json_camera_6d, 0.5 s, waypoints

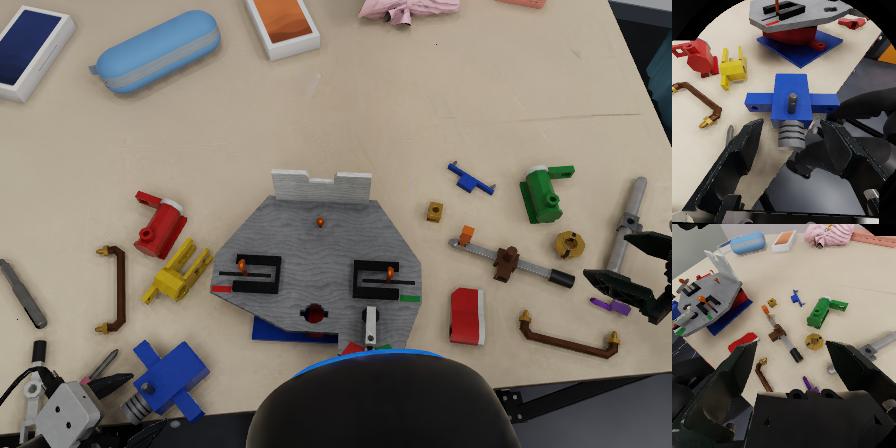R 315 38 632, -59 -28 75, 78 -45 44, 80. L -224 205 641, 63 -30 72, 69 64 -34, 66. Camera 696, 0 -46 -89
{"right": {"position": [0.315, 0.038, 0.632], "rotation": [-0.211, -0.848, -0.486, 0.776, -0.448, 0.444], "gripper": 0.080}, "left": {"position": [-0.224, 0.205, 0.641], "rotation": [0.360, -0.711, -0.604, 0.691, 0.638, -0.340], "gripper": 0.066}}

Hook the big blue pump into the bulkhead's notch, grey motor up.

{"right": {"position": [0.315, 0.038, 0.632], "rotation": [-0.211, -0.848, -0.486, 0.776, -0.448, 0.444], "gripper": 0.080}, "left": {"position": [-0.217, 0.201, 0.649], "rotation": [0.360, -0.712, -0.603, 0.691, 0.638, -0.341], "gripper": 0.025}}
